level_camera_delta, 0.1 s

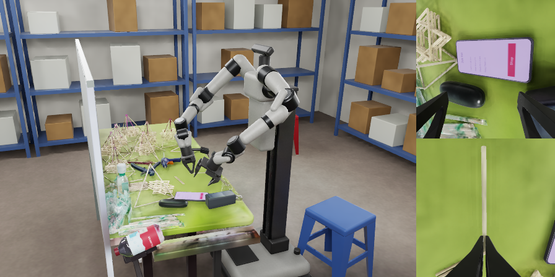R -83 786 1671, 22 97 -11, 6 -13 -99, 2. L -26 738 1486, -48 83 27, 85 52 -10, 72. Camera 849, 0 34 94, 100 0 0

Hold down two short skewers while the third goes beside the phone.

R513526487496482499498 L507487480515456494501
